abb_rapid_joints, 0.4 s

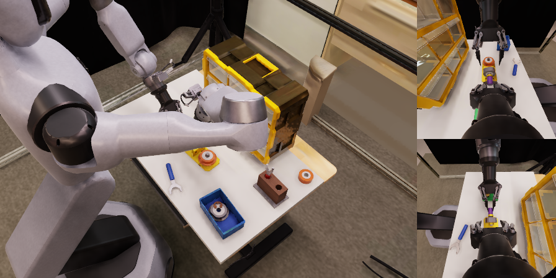R joints -150 -60 85 94 57 -24 -30, 413 -2 98, -4 43 -90, 100 8 -1, 73. L joints 147 58 -54 -91 -72 -21 12, 410 58 60, 6 -70 -71, -100 -9 0, 22. Camera -55 -728 1128, 38 50 -78, 79 -61 0
T_ROB_R: MoveAbsJ [-150.5,-59.7,85.0,94.1,57.4,-23.7,-30.5], vmax, fine, tool0;
T_ROB_R: g_MoveTo 72.9;
T_ROB_L: MoveAbsJ [146.6,57.6,-53.9,-91.0,-71.6,-21.1,12.2], vmax, fine, tool0;
T_ROB_L: g_MoveTo 21.8;

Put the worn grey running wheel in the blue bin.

T_ROB_R: MoveAbsJ [-150.3,-60.6,84.1,93.3,57.8,-23.1,-29.9], vmax, fine, tool0;
T_ROB_R: g_MoveTo 73.6;
T_ROB_L: g_MoveTo 0.0;
